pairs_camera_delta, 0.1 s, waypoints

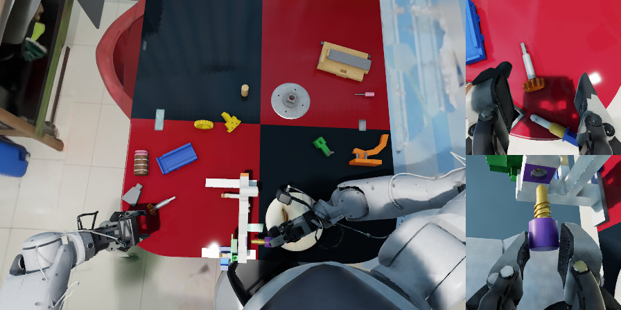R 113 249 855, -88 48 8, 6 -5 100, 27. L -254 197 841, 67 -14 73, 20 98 1, 56. Camera 994, 0 -22 -97

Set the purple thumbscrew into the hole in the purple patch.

R: position x=-2 y=-1 z=-1 rotation rx=+0.1 ry=+0.0 rz=+0.3 grip=-27 | L: position x=-20 y=+0 z=+7 rotation rx=-1.0 ry=+0.5 rz=-6.8 grip=+3
